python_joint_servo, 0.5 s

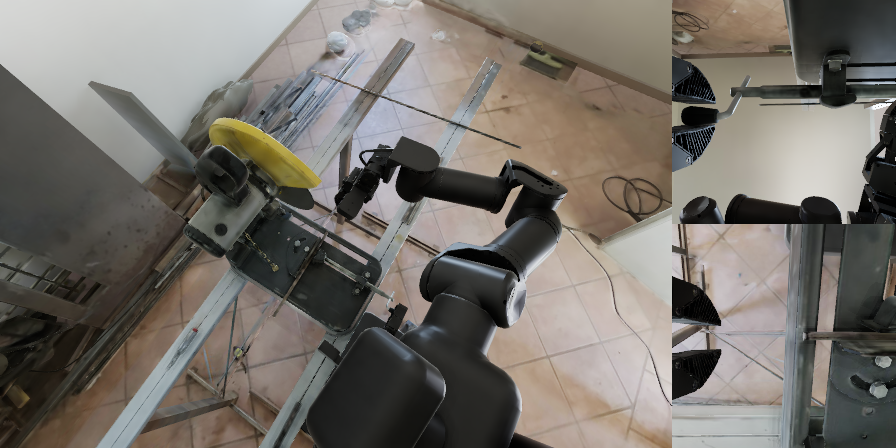R joints 35 -58 -26 -126 20 14 72, 340 -397 74, 27 16 -95, 96 2 27, 21. L joints 1 35 -71 -122 94 16 2, 59 -206 109, 0 -100 -9, 0 -9 100, 19. Camera 134 -17 1025, 19 -31 -93, -85 -53 0
right.servo_j([0.615, -1.018, -0.461, -2.205, 0.352, 0.251, 1.255])
right.gripper.move(0.021)
left.servo_j([0.015, 0.607, -1.238, -2.121, 1.638, 0.279, 0.032])
left.gripper.move(0.019)

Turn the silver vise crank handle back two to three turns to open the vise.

right.servo_j([0.341, -1.121, 0.007, -2.481, 0.622, 0.744, 1.322])
right.gripper.move(0.022)
left.gripper.move(0.018)
